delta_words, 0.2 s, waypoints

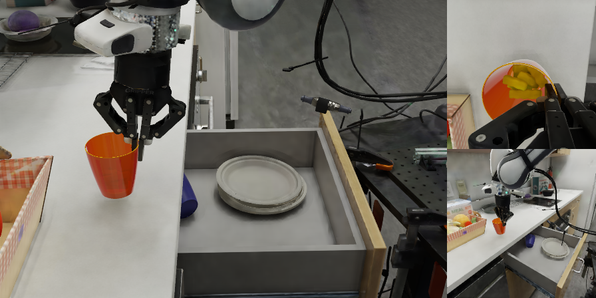R -126 423 697, -13 99 0, 99 13 1, 5. Camera 713, 0 52 86, 100 0 0

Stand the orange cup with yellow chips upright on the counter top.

R left 7 down 15 tipaway 0 close 4
